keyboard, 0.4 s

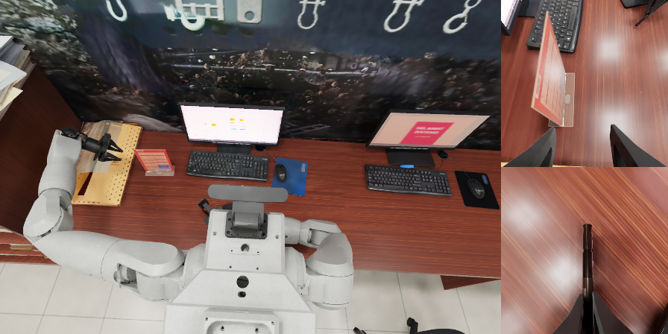R -164 1303 466, -36 87 35, 69 0 72, 8. L -576 1076 681, 74 67 1, 2 0 -100, 45. Camera 1331, 2 86 50, 100 -2 0

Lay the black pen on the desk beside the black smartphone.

R> f10 x8
